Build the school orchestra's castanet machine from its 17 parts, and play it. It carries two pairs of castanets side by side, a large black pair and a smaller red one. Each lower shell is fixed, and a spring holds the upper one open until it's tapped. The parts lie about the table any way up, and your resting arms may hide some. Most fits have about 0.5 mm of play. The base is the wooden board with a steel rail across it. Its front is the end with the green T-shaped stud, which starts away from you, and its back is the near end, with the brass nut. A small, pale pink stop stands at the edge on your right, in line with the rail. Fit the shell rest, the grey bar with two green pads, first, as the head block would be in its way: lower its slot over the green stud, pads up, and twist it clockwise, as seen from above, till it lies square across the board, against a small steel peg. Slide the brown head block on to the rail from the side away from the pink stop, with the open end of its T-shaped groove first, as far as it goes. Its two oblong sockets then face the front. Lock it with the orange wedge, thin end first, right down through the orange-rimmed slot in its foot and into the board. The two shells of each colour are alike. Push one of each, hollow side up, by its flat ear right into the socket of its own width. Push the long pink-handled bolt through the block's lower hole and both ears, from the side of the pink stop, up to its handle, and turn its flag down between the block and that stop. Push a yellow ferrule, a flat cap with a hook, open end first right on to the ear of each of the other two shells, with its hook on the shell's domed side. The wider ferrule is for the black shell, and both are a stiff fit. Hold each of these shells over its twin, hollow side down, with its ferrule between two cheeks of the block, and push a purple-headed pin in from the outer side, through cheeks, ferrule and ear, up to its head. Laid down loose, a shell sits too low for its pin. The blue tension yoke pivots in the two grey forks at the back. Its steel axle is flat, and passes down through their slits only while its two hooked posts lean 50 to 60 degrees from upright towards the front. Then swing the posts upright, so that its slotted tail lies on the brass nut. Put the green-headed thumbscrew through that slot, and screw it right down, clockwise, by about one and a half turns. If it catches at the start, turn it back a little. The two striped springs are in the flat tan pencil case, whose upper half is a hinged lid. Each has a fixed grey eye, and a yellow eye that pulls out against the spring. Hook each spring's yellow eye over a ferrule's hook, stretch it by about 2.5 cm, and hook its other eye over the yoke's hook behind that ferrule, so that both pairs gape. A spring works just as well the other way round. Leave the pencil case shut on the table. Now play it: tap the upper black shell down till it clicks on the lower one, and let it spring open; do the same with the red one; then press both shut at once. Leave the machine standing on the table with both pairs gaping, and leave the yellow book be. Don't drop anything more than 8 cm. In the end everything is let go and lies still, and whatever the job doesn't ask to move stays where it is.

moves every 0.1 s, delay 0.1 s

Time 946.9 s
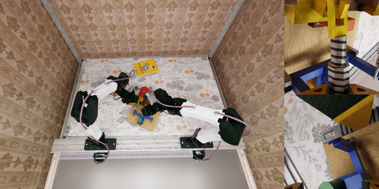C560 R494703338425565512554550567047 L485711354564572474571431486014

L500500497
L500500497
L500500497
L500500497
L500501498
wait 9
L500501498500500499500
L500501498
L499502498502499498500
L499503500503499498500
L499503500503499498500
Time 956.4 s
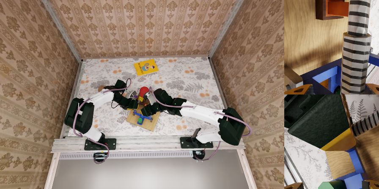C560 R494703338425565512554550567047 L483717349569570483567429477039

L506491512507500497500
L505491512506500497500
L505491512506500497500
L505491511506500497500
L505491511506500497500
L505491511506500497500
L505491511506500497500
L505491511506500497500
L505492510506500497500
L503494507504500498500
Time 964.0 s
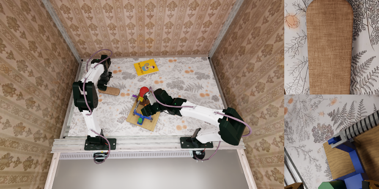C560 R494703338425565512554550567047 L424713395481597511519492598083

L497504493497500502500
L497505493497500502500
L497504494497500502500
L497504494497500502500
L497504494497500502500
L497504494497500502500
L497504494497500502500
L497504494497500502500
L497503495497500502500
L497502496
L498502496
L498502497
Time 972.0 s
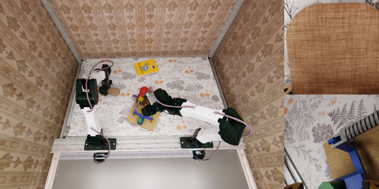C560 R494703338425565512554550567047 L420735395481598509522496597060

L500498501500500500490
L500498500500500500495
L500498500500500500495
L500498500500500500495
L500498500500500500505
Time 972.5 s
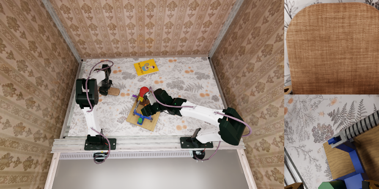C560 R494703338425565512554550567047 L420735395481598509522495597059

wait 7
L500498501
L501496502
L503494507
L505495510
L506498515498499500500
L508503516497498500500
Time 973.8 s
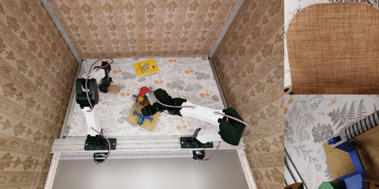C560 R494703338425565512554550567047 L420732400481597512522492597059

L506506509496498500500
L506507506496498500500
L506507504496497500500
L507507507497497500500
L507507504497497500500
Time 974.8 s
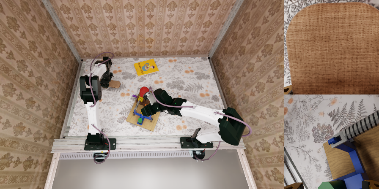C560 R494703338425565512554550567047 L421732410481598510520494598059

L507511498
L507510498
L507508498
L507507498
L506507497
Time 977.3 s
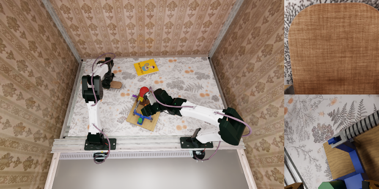C560 R494703338425565512554550567047 L423735411481598509519495598075

L499501498
L499501498
L499501498
L499501498
L499501498
L499501498
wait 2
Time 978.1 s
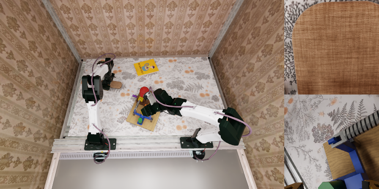C560 R494703338425565512554550567047 L423736410481598507519496598083

L500497502
L499497502
L500497502
L500497502
L499497502
L500497502
L499497502
L500497502
R502498502499501499460 L500495503
R504497505498503498460 L499493503
R508494511495508496474 L500487504504500500500
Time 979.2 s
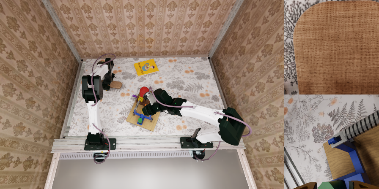C560 R495703338425565511554550567016 L423736410481598507519496598083

R512490515493512494494 L500482506505500500500
R518490522490517492500 L500472506507500500500
R523494525488521489500 L500462507509500499500
R526501525486523487500 L500451508512500499500
R527505523485523486500 L500446507512500499500
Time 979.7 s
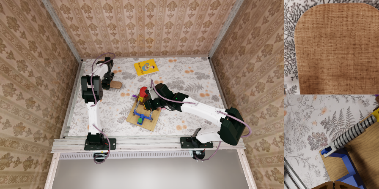C560 R497697344430569516565552555000 L423732410481598511519493598083

R529507522485524486500 L501450504511501499500
R530507522485524486500 L502456502509502499500
R530508522485525486500 L509465497506507499460
R530509522486525486500 L516471493503511499460
R531511521486525486500 L526478488500519499460
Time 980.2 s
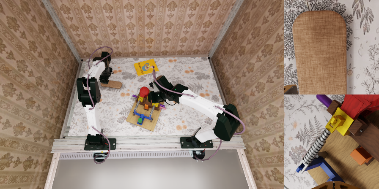C560 R504697354444580522582549528000 L424718412483596523520481596054

R532513521486525486500 L534482486499524499460
R532514521487525486500 L537484482497528500466
R532514521487525486500 L538484482498530500488
R533516520488525486500 L537484482498530499500
R533517520488526486500 L536484482498530499500
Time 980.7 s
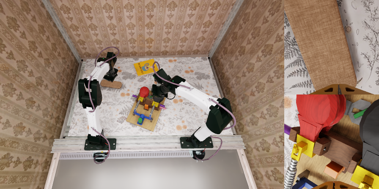C560 R512699364461589524591541498000 L436715408490597524546483587000

R532521517489524486500 L536483483498531499500
R530523515490522486500 L536484482498531499500
R525523510492517488500 L536485480498531499500
R521521506493514490500 L536485479498531499500
R517516502495510493500 L536484479499531499500
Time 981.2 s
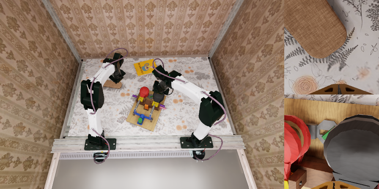C560 R518706371476595522592529473000 L451713403500598522573485567000

R514512501497507494500 L536484480499531499500
R513509500497505495500 L536484480500531498500
R513509499497504495500 L536484480500531498500
R512509498497504495500 L536482481500531497500
R512509498497504495500 L536481481500531497500
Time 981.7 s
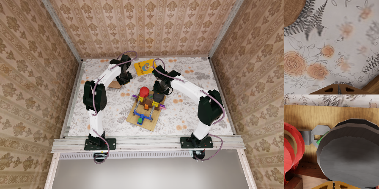C560 R519708372478595522591528469000 L465712397507598518591486538000

R511509498497503495500 L537479482501531497500
R511509498497503495500 L539478484502531496500
R511509498497503495500 L540478486503531495500
R511509498497503495500 L540481485502531495500
R512509498497503495500 L538483486502531496500
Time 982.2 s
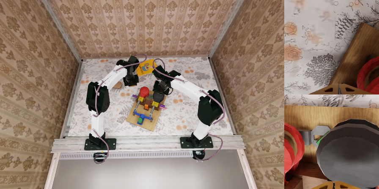C560 R519708372478595522591528469000 L479709391515598513599484504000

R511509498497503495500 L535486487501529496500
R511509497497503495500 L528492490500523497500
R510509497497503495500 L524499491499520498500
R510509496497503495500 L520502491499517499500
R509509496497502495500 L520501492499516498500
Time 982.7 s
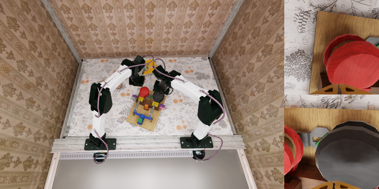C560 R520708373479595522591527468000 L490705387522597510595481476000

R509509496497502495500 L519499494499514498500
R509509496497502495500 L517500497500512497500
R509509496497502496500 L515503498500510498500
R509509496497502496500 L513505497500509498500
R508509496497502496500 L512505498499508498500
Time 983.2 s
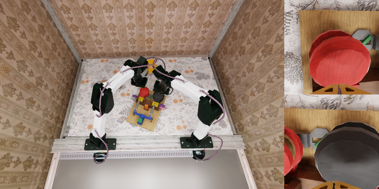C560 R520708373479595522591527468000 L494706385523597507592481465000

R508509496497502496500 L510507499499506498500
R509509496497502496500 L508509500499505498500
R509509496497502496500 L508508500499504498500
R509509496497502496500 L508508500499504498500
R508509496497502496500 L507507500499504499500
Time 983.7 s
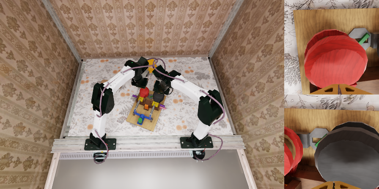C560 R520708373480595522591527468000 L495706384524597506591480463000

R509509496497502496500 L507507500499504499500
R508508496497502496500 L507507500499504499500
R507507496497502496500 L507507500499504499500
R507507496497502496500 L507507500499504499500
R507507496497502496500 L507507500499504499500
R507506496497501497500 L507505501500503498500
R507506496497501497500 L505501501
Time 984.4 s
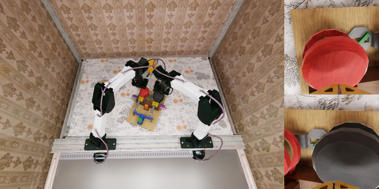C560 R520708373480595522591526467000 L496708384523597504590480461000

R507506496497501497500 L504498502
R506506496497501497500 L502498501
R506506496497501497500 L501498500
R506505497498501497500
R505505497498501497500
R505504497498501497500
R505504497498501497500
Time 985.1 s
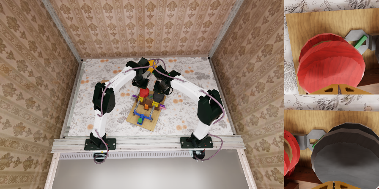C560 R520709373481596522591526467000 L497709384525597505589479460000

R505504497498501497500
R505504497498501498500 L500498500
R505504497498501498500 L500497500
R504504497 L500497500
R504503497 L500497500
R504503497 L500497500
R504503497 L500497500
R504503497 L500497500
R504504497 L500497500
R504503497 L500497500
R503503498 L500497500
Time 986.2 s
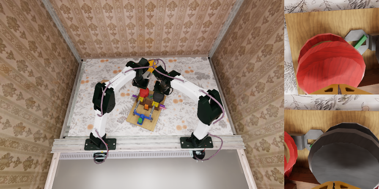C560 R521709372482596522591525467000 L497709384525597504589479460000

R503502498 L500497500
R502502498 L500497500
R502502499 L500497500
R502502499 L500497500
R502502499 L500497500
R502502499 L500497500
R502502499 L500497500
R501502499 L500498500
R501502499 L500498500
L500498500
L500498500
L500498500
L500498500
R500503499 L500498500
R500506499 L500498500
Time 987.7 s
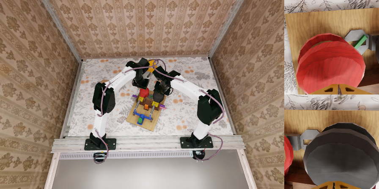C560 R522710372483596521591523466000 L497709384525597504589479460000

R501511501 L500498500
R500514503
R498510505
R496509509503500502500
R494507512504499502500
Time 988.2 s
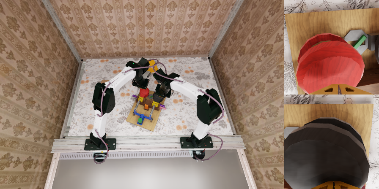C560 R524715369486598516592519464000 L497709384525597505589479459000

R494508511504499502500
R494508511504499502500
R494505510504499503500
R494505510504499503500
R494506510504499503500
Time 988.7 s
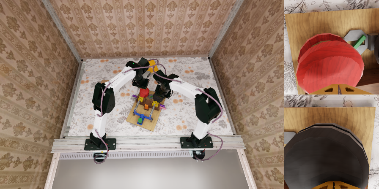C560 R524719370487598516591518464000 L497708384525597505589479459000

R494508510504499503500
R494508510504499503500
R494508510504499503500
R494508510504499503500
R494508510504499503500
R494508510504499503500
R494508510504499503500
R494508510504499503500
R494508510504499503500
R494508510504499503500
R494508510504499503500
R494508510504499502500
R494508510503499502500
R494508510504499502500
R493500508504498503500
R492493506504498503500
R491479505504498503500
R490465503504498503500
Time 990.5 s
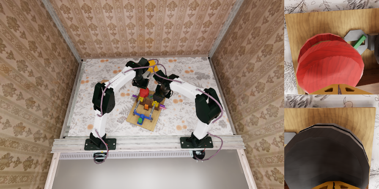C560 R524719370486598517591519464000 L497708384525597505589479459000

R490465504504498503500
R491464504504499503500
R495466501503499502500
R495471500503499502500
R495476500503499502500
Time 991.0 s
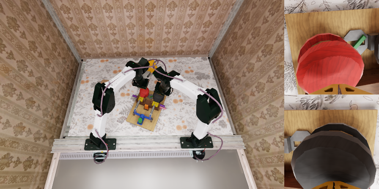C560 R523711372486597518591520464000 L497708384525597505589479459000

R495481500503499502500
R495482500503499503500
R494482502504499503500 L500501500
R493482503505499503500
R493482503505499504500 L500507501
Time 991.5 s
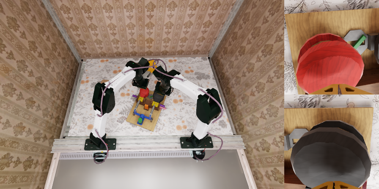C560 R524711371487598516591519464000 L497708384525597505589479459000

R493482503505499504500 L500513502
R492482503505498504500 L500518503
R493482503505499504500 L500518505
R493482503505499504500 L501517507501499500500
R493482503505498504500 L501515508
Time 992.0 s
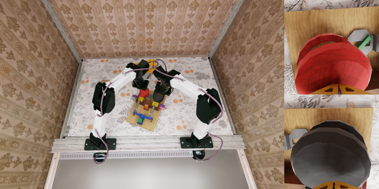C560 R524711371487598517591519464000 L497713384525597504589479460000

R493482503505498504500 L500515507
R493482503505499504500 L499517506
R492482503505498504500 L498519505
R493482503505498504500 L498520505
R493482503505499504500 L498520505
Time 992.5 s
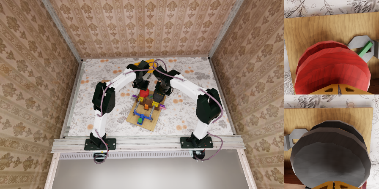C560 R524711371487598517591519464000 L498714385526596506589478459000

R492482503505498504500 L498518504
R492482503505498504500 L497517504
R493482503505499504500 L497516504498499502500
R493482503505499504500 L497516504498499502500
R493482503505498504500 L497516503498499502500
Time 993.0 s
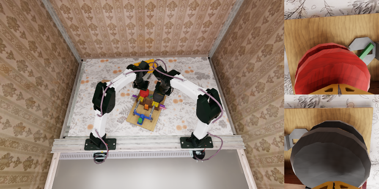C560 R524711371487598517591519464000 L498715385527596506589478459000

R492482503505498504500 L497516503498499502500
R492482503505498504500 L497516503498499502500
R493482503505499504500 L497516503498499502500
R493482503505498504500 L497516503498499502500
R493482503505499504500 L497515503498499502500
R493482503505499504500 L498514502498499502500
R493482503505498504500 L498512501498500502500
R493482503505498504500 L499508500
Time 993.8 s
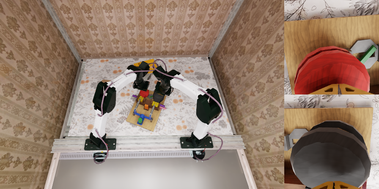C560 R524711371487598517591519464000 L498717386526596506589478459000

R493482503505499504500 L498508500
R493482503505499504500 L498508500
R492482503505498504500 L498508500
R492482503505498504500 L499508500
R493482503505499504500 L498508500
R493482503505499504500 L498507500
R493482503505498504500 L498507500
R493482503505498504500 L499507500
R492482503505498504500 L498507500
R493482503505499504500 L498507500
R493482503505499504500 L498500498
R493482503505498504500 L498492496
R492482503505498504500 L498478494
R493482503505498504500 L498463493
R493482503505499504500 L498459495
R493482503505499504500 L497461495
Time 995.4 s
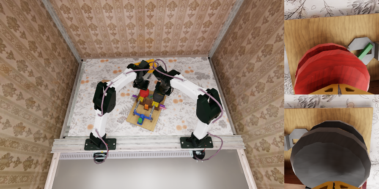C560 R524711371487598517591519464000 L498713386526596506589478459000

R492482503505498504500 L496474494
R493482503505498504500 L495482493
R493482503505498504500 L496487494
R492482503505498504500 L497488496
R492482503505498504500 L498487498
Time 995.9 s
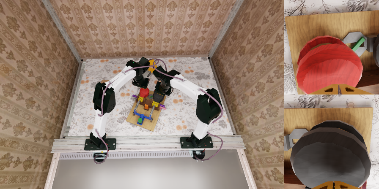C560 R524711371487598517591519464000 L498708385525597505589479459000

R493482503505498504500 L499487498
R493483503505499504500 L499488499
R492484503505498504500 L499489499
R492496504505498504500 L499500499
R493505504505499504500 L499508500
R493506504504499503500 L499510499
R492506507505499504500 L500511502
R490503512507499505500 L501509505
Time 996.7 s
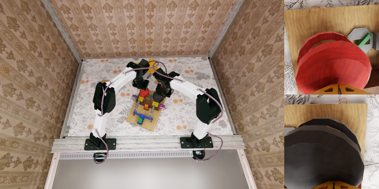C560 R525714369488598515592517463000 L497712384524597503589479460000

R491507511506499505500 L501510506
R491506511505498504500 L501509505
R491505510505498504500 L501508504
R491503510505498504500 L501506503
R492504509504498503500 L500508503
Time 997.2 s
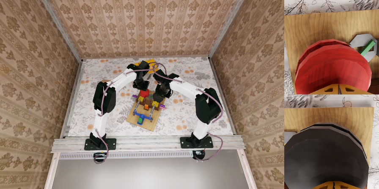C560 R524718370487598517591519464000 L497716385525597504589479460000

R492505509504498503500 L500509503
R493507509504498503500 L500511502
R493508509504498503500 L500510502
R493507509504498503500 L500508501
R493507509504498503500 L500508501
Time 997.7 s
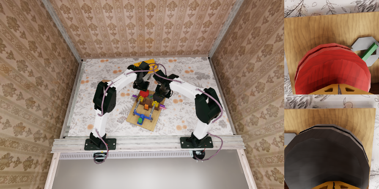C560 R524719370486598517591519464000 L498717385525597505589479459000

R493507509504498503500 L500508501
R493507509504498503500 L500507501
R493507509503498503500 L500507502
R493507509503498503500 L500507501
R493507509504498503500 L500507501
R493507509504498503500 L500507501
R493507509503498503500 L500507501
R493507509503498503500 L500507501
R493507509503498503500 L500507501
R493507509503498503500 L500507502
R493507509503498503500 L500507502
R493504508503498503500 L500503500
R492500507503498503500 L500499499
R491491505503498503500 L500487498
R491481504503498503500 L499475496
R491469502503498503500 L496460493
R491458502504498503500 L493447491
R495451496504498503500 L484440483
R502448489503498503500 L476436474
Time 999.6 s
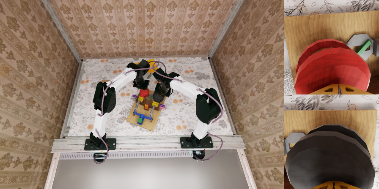C560 R524714372486597518591520464000 L497712385525597504589479460000

R510447478503499502540 L469436465501499500540
R514446472504498503540 L467438461502500499540
R514454473504498503540 L471454466500500500540
R511464477503498503521 L478470475499500501521
R508476481502498502512 L484482483499500501513
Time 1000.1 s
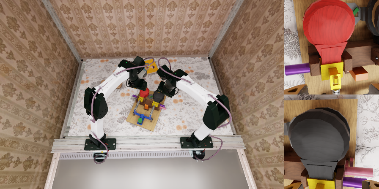C560 R528700365485597519591521464052 L490696375526596506589478459052

R506482484 L486486486
R505484486 L487482487
R504485488502498502500 L488477489
R503485489502498502500 L489477490
R503485489502498502500 L490478490
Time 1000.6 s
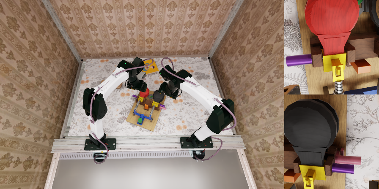C560 R531697361486597518591520464059 L489696373524597503589479460059

R503485489503498502500 L490480491
R502485490503498503500 L491481491
R501486492503498503500 L491481491
R500488494503498502500 L491481491
R499489495503498502500 L491481491
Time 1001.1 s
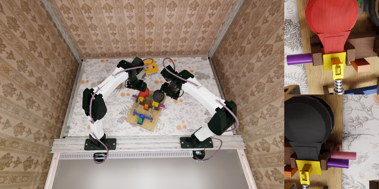C560 R532695359486597518591520464059 L489696373525597504589479460059

R499489495503498502500 L491481491
R499489496503498502500 L491481491
R499489496503499502500 L492483492
R498489496503498503500 L494489495
R498489496503498503500 L497496498
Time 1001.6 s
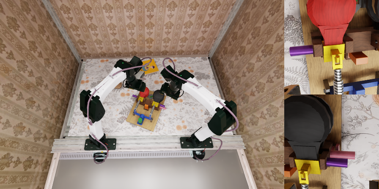C560 R533695359486597518591520464059 L487691371526597505589479460059

R498489496503498503500
R498489496503498503500
R498489496503498503500
R498491496503499502500
R498494497
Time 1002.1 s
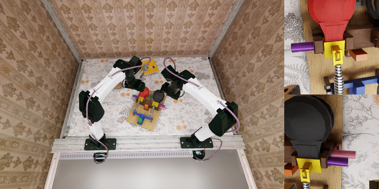C560 R533693358485597520591522464059 L486691371525597505589479460059

R498498498
hold
hold
hold
hold
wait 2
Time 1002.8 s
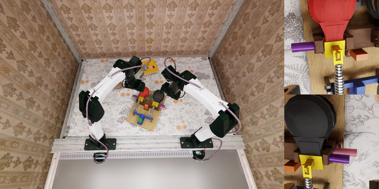C560 R532692358484596521591523465059 L486691371525597505589479459059

hold
hold
hold
hold
hold
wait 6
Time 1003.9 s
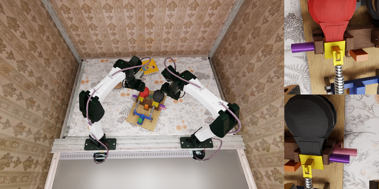C560 R532692358484596521591523465059 L486691371525597505589479459059

done
